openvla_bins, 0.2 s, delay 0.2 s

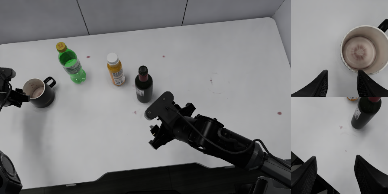R 41 66 720, -36 -4 93, 70 -67 24, 49. L -440 -6 903, -2 -6 100, 100 8 2, 38. Camera 968, -2 -35 -94

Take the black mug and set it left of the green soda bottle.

128 128 128 128 128 128 128 128 128 127 128 128 128 97
